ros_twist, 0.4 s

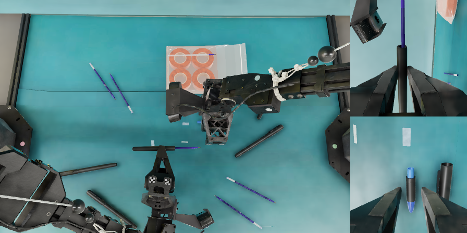R 69 -74 13, 1 13 -99, 100 2 1, 20. L -31 33 103, 99 -10 1, 1 3 -100, 9. Camera -167 7 801, 30 0 -95, 1 -100 0

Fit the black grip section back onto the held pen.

right_twist: {linear: {x: 0.000, y: 0.000, z: 0.003}, angular: {x: 0.01, y: 0.01, z: 0.00}}
right_gripper: {position: 0.000}
left_twist: {linear: {x: 0.000, y: 0.000, z: 0.000}, angular: {x: 0.00, y: 0.00, z: 0.00}}
left_gripper: {position: 0.000}
